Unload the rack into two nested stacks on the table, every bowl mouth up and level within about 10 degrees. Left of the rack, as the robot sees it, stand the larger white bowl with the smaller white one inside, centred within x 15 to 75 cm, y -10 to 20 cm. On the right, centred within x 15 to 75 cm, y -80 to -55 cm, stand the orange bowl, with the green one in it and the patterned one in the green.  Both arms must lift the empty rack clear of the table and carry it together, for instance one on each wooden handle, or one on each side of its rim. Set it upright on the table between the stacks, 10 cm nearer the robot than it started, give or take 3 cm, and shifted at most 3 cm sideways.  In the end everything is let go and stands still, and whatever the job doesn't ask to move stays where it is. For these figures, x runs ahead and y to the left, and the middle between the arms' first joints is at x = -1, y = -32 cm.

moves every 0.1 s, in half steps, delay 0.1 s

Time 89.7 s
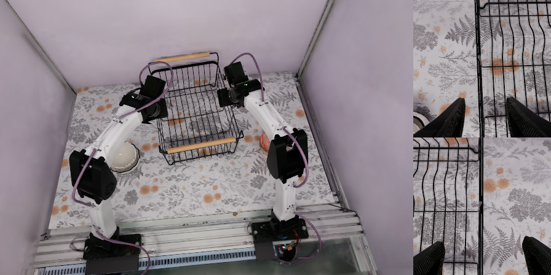C561 R523709412489583555598500520070 L448709397493585553598498517040

L494490503505496509500
L496490501505498507500
L500494500
L502494498
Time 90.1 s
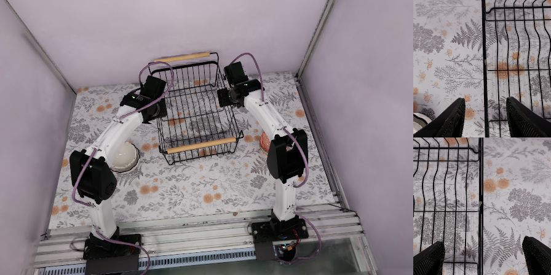C561 R523709412489583555598500520070 L447709398489583555598501519040

L502496498
hold
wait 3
R497514512 L499516508
R495528522 L498532518
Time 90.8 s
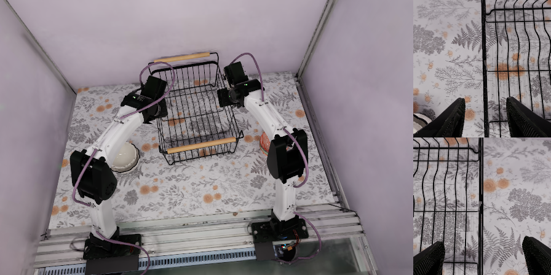C561 R523709412489583555598500520070 L447709398488583555598501519040

R495530522 L497532520
R492538529 L499536524
R492540531 L499540526
R492536533 L497550526
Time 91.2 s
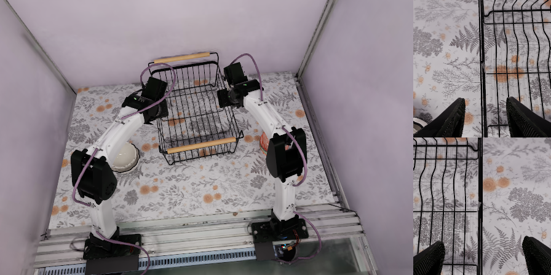C561 R523713414490584554598499520070 L448710400489581557598500518040

R492526529 L496550520494500499500
R493522527 L492546519494500499500
R493518527 L490540519494500499500
R492520529 L489540521
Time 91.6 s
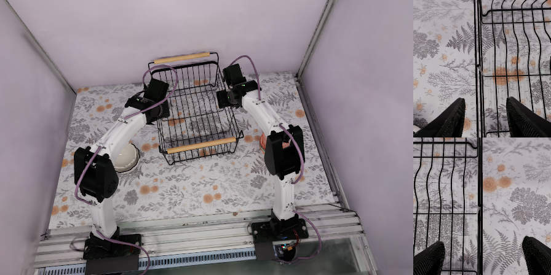C561 R522716416490584553598500519070 L448714402489581557598501518040

R493522527 L489544521494500499500
R493522527 L492542519494500497500
R493518527 L492538517494500497500
R493512525 L492534513494500497500
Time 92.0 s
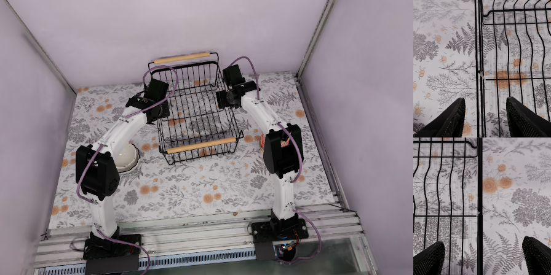C561 R522718417490584553598500519070 L448716403489581557598501518040

R493510521 L493532511494500497500
R493506521 L493532509494502499500
R494504519 L493530507492502499500
R494504519 L493530507492500499500
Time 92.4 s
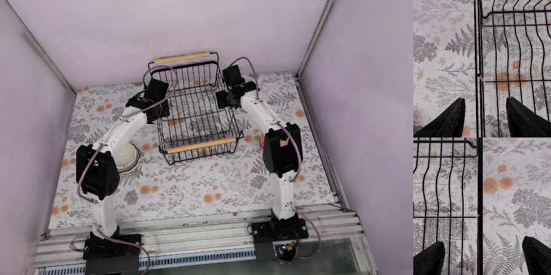C561 R522718417490584553598500519070 L448716404489581558598501518040

R494504519 L491530507492500499500
R494504517504500501460 L493526505494500499460
R496500514502500500460 L496512503496500498460
R497494510502500500460 L502498502500500498477
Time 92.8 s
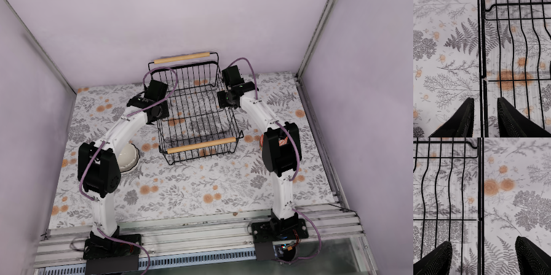C561 R521720419490584554598500520029 L446720405489583554598501519002

R497492506502500500469 L506496501
R500496500500500500475 L506494501
R502502496500500500493 L504494501
R497502496 L504496499
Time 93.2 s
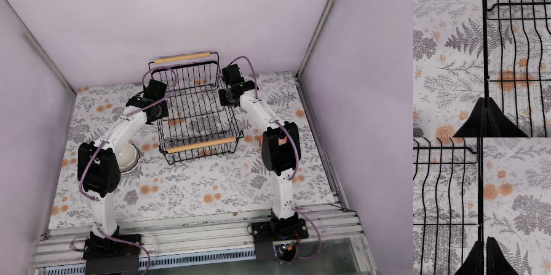C561 R522719420490583555598500518002 L446720405489583554598501519002

R497502496 L504496499
R497502496 L504496501
R499502496 L504496501
R499502496 L504496501
R499502496 L504496501
R499502496 L502496500
L502496500
R501502496 L500496500
L500496500
L500496500
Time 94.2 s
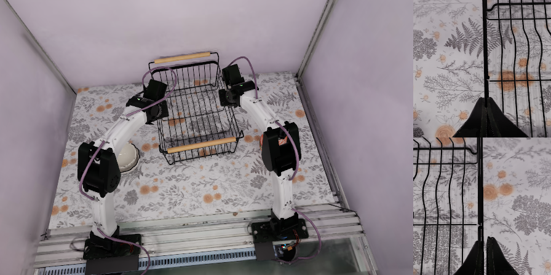C561 R522719420490583555598500518002 L446720405489583554598501519002

L500496500
L500496500
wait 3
R500478498 L500474500
R502454498 L500450500
R501432494 L501428496
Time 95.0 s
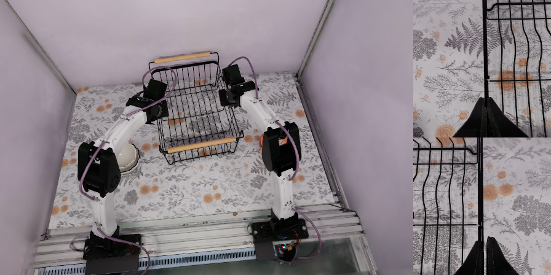C561 R522719420489583554598501518002 L446719404489584553598501519002

R501414492 L499416494
R501418478 L499420478508500499499
R499430460 L497434461508500499499
R500448434 L496452435508500499499
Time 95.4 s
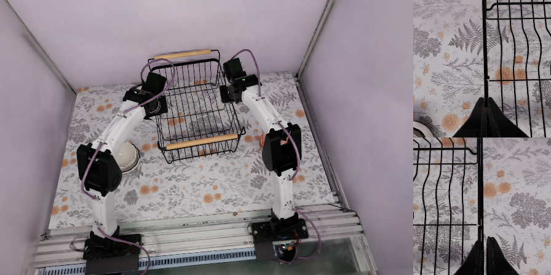C561 R522713417489585551598502518002 L447713402489586550598502518002

R499442411508500499499 L497448413512500500499
R499430431514500500499 L494440433516500500499
R498428437518500500499 L494436439522500501499
R497438443520500501499 L493446445524500501499
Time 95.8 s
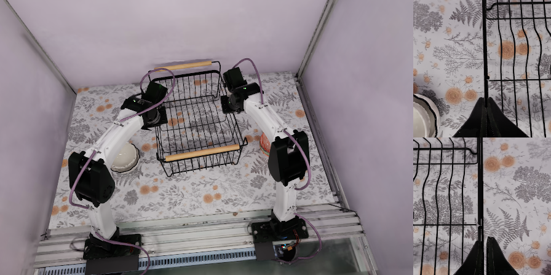C561 R523712403490587548598502518002 L447711388490588547598502518002

R497452457516500498499 L493462457520498501499
R497464463516500500499 L495472463520498501499
R497468477520500501499 L495478479524498501499
R498490484518500500499 L494498485522500501499
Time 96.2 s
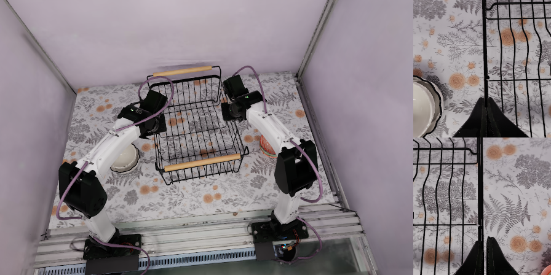C561 R523714393489587547598502518002 L447714378490588546598502518002

R497496494518500498499 L495506495522500501499
R494492513520500499499 L492502513524500501499
R496498518516500500499 L496506518520500501499
R494500515512498500499 L494506515518500502499
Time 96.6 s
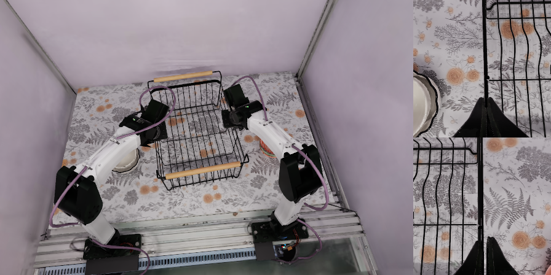C561 R523717392490585551598501518002 L447717377490586550598501518002

R495504511510498499499 L495506511514500502499
R495506509508498499499 L495508509512500502499
R495506505506500499499 L493508507512500502499
R496502503 L494504503510500501499
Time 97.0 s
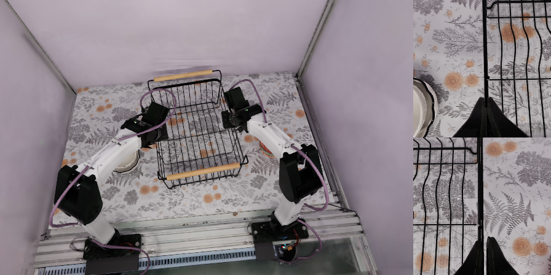C561 R523719393490583554598500518002 L447720378490585552598501518002

L494500501508500501499
R496498499 L494498499508500501499
R496498499 L492496499508500501499
R496498499500500498534 L492496499506500501534
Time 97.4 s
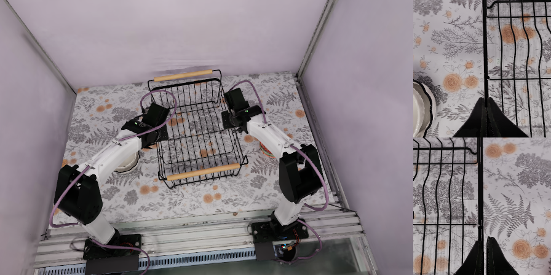C561 R523719394490583555598500518002 L448720378490585552598501518002

R494498499500500500534 L492496499506500501534
R500476486500500500526 L496472485506500501527
R509454473 L500458470
R514416466500506502500 L499430460
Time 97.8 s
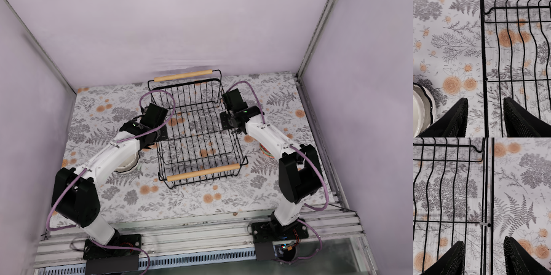C561 R522719392490584553598498522034 L448716378492582557599498517035

R513378463503506504500 L500410452495496505500
R511366477505508505500 L497404461493494505500
R512376483503508504500 L492408469493492505500
R514426486500508502500 L483452472489492505500
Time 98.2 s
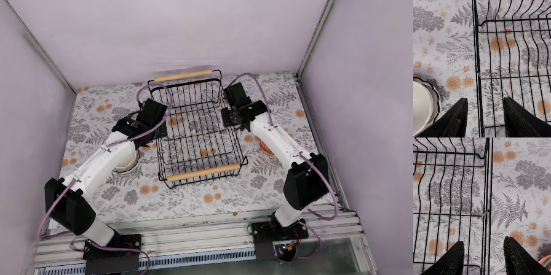C561 R522700388487582556597499523034 L450698375494580560599497515035

R516468488496510499500 L481490475487492506500
R513494490494510499500 L483516478487492506500
R511494495498510502500 L486516484489492505500
R510490501500510502500 L489514489491492505500
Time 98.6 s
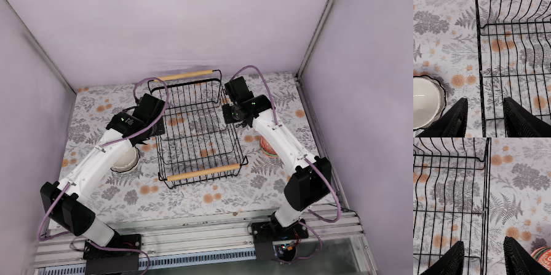C561 R523699386488584553597499523034 L449696373492581558599498515035

R509486505502510502500 L491512489492492503500
R507486505504510502500 L493510493494494503500
R507486507504508502500 L496506498496496501500
R505492507502506502500 L500504502
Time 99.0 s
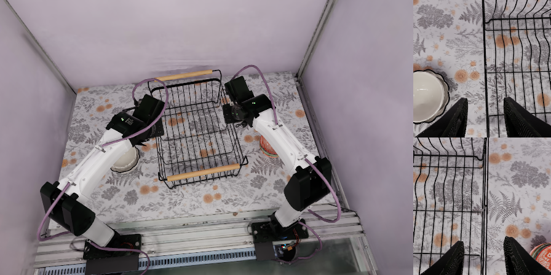C561 R523698386490584553598499520034 L448697371490583555598500518035

R503494504 L501504504
R501496504 L503504504
L503506504
L504502502
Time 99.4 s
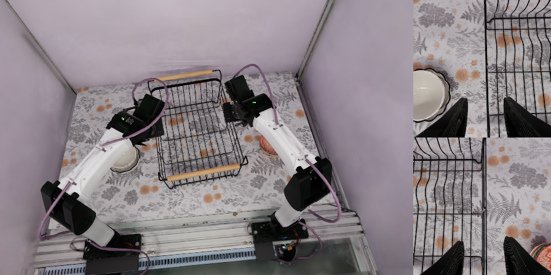C561 R523697387489583554598500519034 L448698372489583555598501519035

hold
hold
hold
hold
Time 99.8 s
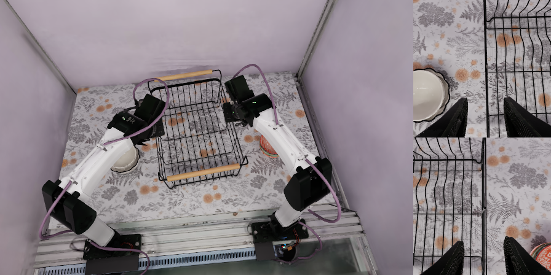C561 R523697387489583554598500519034 L448698372489583555598501518035

hold
hold
hold
hold
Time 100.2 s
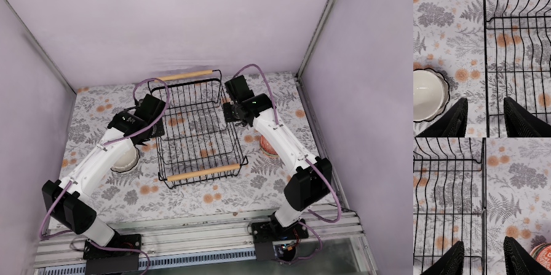C561 R523697387489583554598500519034 L448698372489583555598501518035

hold
hold
hold
hold
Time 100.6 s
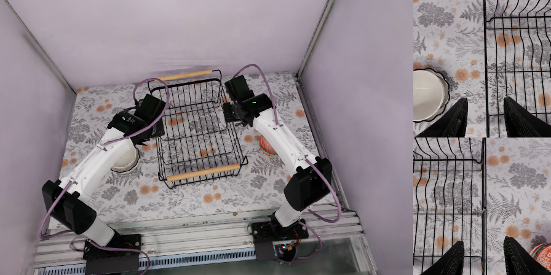C561 R523697387489583554598500519034 L448698372489583555598501518035

done
